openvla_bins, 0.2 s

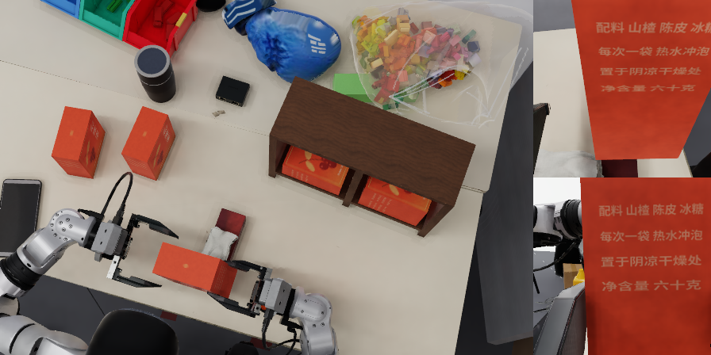R -78 166 1198, -94 -33 -10, 30 -93 21, 49. L -172 138 1226, 94 33 5, -31 93 -20, 81. Camera 1392, 0 -29 -96

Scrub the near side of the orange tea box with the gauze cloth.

139 127 126 131 118 136 21 128 122 138 130 114 129 254
